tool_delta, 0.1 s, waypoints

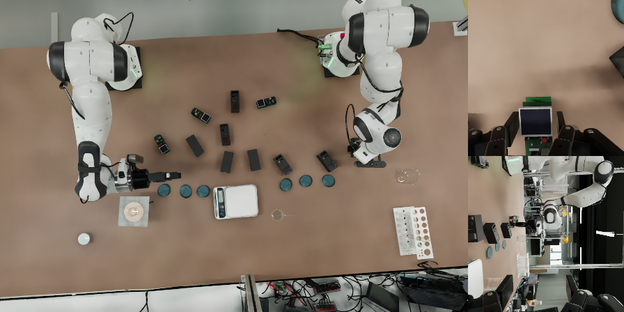R -208 1240 61, 99 0 10, 0 -100 0, 69. L 573 1498 183, 1 100 -1, -100 1 3, 49. Camera 1525, 0 99 11, 100 0 0

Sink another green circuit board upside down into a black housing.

R499499500500499500499 L500500500500500500451
